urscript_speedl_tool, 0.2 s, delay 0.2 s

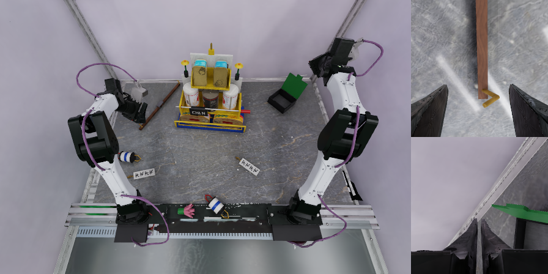R 449 607 700, 24 46 86, 54 67 -51, 0. L -355 789 556, 27 86 43, 85 -1 -52, 56. Camera 857, -3 87 49, 100 3 0

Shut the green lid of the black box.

speedl(in_tool([-0.009, 0.008, 0.062, -0.08, 0.02, 0.01]), a=5) # right
rq_move(254) # right
speedl(in_tool([-0.001, -0.002, 0.000, 0.00, 0.00, 0.00]), a=5) # left
rq_move(85) # left
